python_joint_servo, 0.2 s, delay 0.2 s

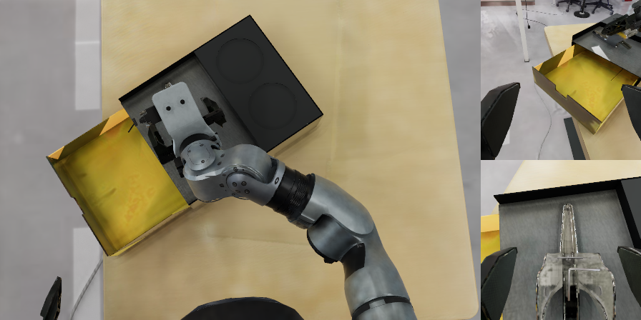R joints -78 -7 42 20 83 45 -55, 370 75 112, 69 25 -68, 33 -94 0, 77. L joints 16 18 79 -40 -29 48 -78, 148 287 182, 91 -32 -26, -32 -95 4, 82. Camera 149 5 859, 19 -2 -98, -10 -99 0
right.servo_j([-1.353, -0.127, 0.731, 0.356, 1.453, 0.786, -0.954])
right.gripper.move(0.077)
left.servo_j([0.280, 0.317, 1.371, -0.707, -0.505, 0.836, -1.364])
left.gripper.move(0.082)

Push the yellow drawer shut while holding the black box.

right.servo_j([-1.292, -0.153, 0.712, 0.220, 1.501, 0.816, -1.058])
right.gripper.move(0.078)
left.servo_j([0.263, 0.341, 1.285, -0.705, -0.460, 0.840, -1.303])
left.gripper.move(0.026)
